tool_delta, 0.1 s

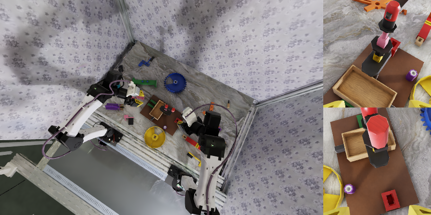R 117 659 85, -45 76 48, 77 6 63, 40. L -114 678 206, 86 49 -15, -6 -18 -98, 42. Camera 942, 0 97 23, 100 0 0

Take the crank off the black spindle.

R523500509505508486501 L517498535480513520499
